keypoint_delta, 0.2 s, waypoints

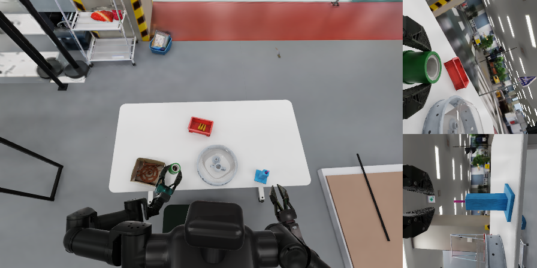R 396 1066 181, -22 0 97, -97 0 -22, 23. L -127 1126 293, 38 14 91, 84 37 -41, 56. Camera 1227, 1 91 41, 100 -2 0

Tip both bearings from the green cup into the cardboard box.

R500500500504500501496500499 L471486508481494503557517475
